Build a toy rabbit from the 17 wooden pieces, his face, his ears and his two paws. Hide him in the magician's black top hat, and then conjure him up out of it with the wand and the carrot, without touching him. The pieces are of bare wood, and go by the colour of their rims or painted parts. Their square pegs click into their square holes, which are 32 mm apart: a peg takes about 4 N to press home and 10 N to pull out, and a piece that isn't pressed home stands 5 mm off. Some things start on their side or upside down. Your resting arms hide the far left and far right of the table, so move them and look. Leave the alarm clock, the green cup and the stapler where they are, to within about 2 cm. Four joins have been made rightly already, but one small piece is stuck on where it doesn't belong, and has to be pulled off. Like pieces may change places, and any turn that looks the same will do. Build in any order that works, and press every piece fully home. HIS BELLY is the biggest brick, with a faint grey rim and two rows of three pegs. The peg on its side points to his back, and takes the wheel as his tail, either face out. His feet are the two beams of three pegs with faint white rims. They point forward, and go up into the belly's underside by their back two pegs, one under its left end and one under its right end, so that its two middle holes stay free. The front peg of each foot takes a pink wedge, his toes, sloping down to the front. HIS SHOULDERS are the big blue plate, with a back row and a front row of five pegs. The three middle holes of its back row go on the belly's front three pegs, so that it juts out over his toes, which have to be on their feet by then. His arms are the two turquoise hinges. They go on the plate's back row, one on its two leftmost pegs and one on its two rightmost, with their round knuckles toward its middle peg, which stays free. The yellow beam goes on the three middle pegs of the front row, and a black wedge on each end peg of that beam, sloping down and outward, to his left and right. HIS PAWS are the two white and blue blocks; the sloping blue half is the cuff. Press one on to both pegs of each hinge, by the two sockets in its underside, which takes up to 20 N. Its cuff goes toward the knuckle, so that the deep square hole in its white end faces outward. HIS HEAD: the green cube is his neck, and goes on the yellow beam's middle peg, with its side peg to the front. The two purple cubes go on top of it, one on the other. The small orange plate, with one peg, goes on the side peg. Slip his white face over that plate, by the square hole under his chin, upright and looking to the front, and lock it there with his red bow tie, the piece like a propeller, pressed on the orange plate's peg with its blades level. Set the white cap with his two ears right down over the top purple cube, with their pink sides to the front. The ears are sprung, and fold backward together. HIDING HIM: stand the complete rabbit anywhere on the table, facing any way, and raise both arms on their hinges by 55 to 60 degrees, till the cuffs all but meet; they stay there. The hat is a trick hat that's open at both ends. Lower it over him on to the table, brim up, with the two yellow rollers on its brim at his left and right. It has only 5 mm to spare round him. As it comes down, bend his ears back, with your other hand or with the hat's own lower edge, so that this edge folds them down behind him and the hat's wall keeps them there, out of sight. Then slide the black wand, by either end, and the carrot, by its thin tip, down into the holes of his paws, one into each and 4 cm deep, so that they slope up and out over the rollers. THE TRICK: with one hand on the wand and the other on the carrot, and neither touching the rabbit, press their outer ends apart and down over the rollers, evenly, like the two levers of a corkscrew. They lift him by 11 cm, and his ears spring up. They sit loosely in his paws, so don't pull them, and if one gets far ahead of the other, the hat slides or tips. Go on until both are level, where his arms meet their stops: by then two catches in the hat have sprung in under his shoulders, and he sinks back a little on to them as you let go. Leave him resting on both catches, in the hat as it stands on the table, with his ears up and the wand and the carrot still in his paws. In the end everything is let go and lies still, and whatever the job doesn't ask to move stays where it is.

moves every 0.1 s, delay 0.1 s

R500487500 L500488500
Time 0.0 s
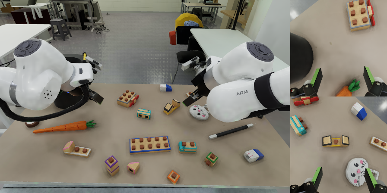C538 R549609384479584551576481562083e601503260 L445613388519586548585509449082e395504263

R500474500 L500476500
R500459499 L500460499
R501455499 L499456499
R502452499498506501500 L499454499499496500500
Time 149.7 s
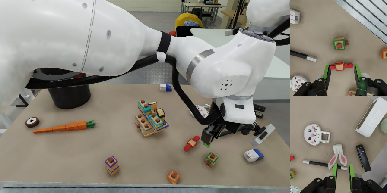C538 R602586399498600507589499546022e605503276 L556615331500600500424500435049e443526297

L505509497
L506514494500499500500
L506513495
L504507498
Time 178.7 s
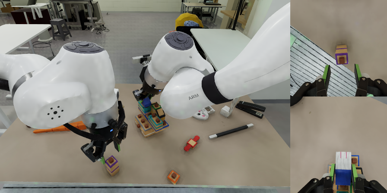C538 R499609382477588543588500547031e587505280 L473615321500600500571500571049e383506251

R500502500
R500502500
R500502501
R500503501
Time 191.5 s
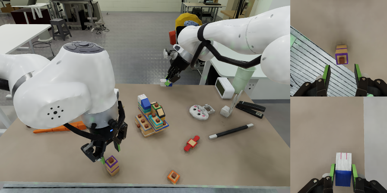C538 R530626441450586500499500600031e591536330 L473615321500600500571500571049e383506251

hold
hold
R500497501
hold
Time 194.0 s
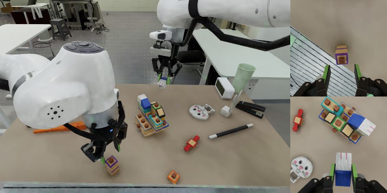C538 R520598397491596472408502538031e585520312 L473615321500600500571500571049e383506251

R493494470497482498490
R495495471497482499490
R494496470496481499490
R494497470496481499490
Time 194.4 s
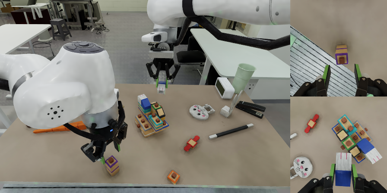C538 R517596384502594467401505511031e583518309 L473615321500600500571500571049e383506251

R493499470495482499490
R494500470495482500490
R494504471495482500490
R494508471495482500490
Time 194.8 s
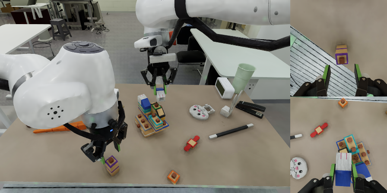C538 R514595373511592462401506486031e581517307 L473615321500600500571500571049e383506251

R494512474494483500490
R496512480494486501490
R497510486495490501490
R498510491497493501490
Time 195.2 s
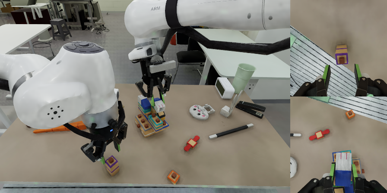C538 R511600362520588458407503462031e579518307 L473615321500600500571500571049e383506251

R499510494498494500490
R499511497498496500490e503505508
R499510498498497500490e504505510
R499507499499497501490
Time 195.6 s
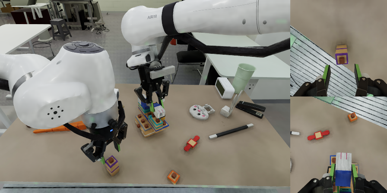C538 R511604360523587456410502456031e579519308 L473615321500600500571500571049e383506251

R499506498499497501490
R498507497499497501490
R499508498499497500490
R499505499e503504507
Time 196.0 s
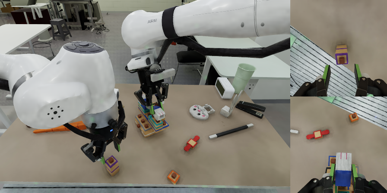C538 R511607360524587456412501453031e579520310 L473615321500600500571500571049e383506251

R499502499e504502505
hold
hold
R498500498
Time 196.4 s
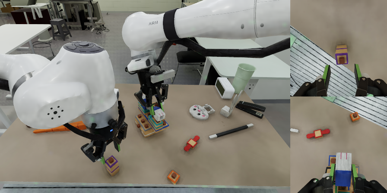C538 R511607360525587457412501452031e580521312 L473615321500600500571500571049e383506251

hold
hold
hold
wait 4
R500502500
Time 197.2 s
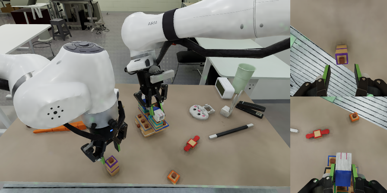C538 R511607360525586456412501452031e580521312 L473615321500600500571500571049e383506251

R499503500
R499503500
R499502501
R500502501e507503507
R500503501e508504509
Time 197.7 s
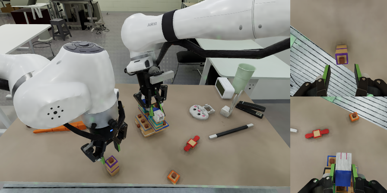C538 R510608359525586456412501452031e580521312 L473615321500600500571500571049e383506251

R501503501
R501502500
R499501499
R500502500
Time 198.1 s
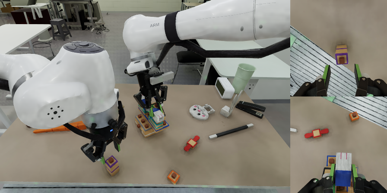C538 R510609359525586456412500452031e582522315 L473615321500600500571500571049e383506251

R501503501e506503507
R501504501e508504508
R501503501
R500503500
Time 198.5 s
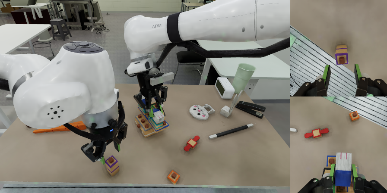C538 R511610359524586455412500452031e583523316 L473615321500600500571500571049e383506251

R500504500
R500505500
R500507500e506505508
R500509500e507506509
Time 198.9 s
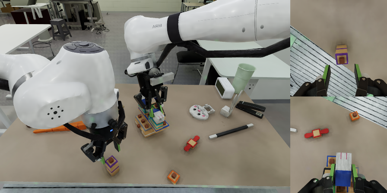C538 R511610359525586456412501452031e584523317 L473615321500600500571500571049e383506251

R499510501
R499511501
R499513501
R499514501
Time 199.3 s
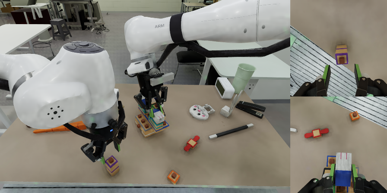C538 R511612359525586456412500452031e586525318 L473615321500600500571500571049e383506251

R500510501e505506508
R500509501e506506508
R500509501
R500509501501500498490
